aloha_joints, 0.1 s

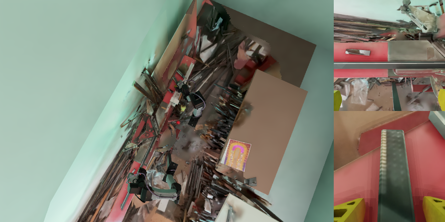R joints -39 108 26 48 -5 -3, 310 -548 89, 69 -46 -57, -56 -83 0, 54. L joints 12 78 99 -84 5 10, 277 356 395, 45 0 -89, 2 -100 0, 94. Camera 237 -117 1578, 4 -8 -100, -90 -43 0
[0.215, 1.365, 1.722, -1.467, 0.094, 0.179, 1.00, -0.686, 1.887, 0.448, 0.835, -0.081, -0.056, 0.57]

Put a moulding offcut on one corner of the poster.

[0.215, 1.365, 1.722, -1.467, 0.094, 0.179, 1.00, -0.685, 1.888, 0.470, 0.826, -0.079, -0.057, 0.57]
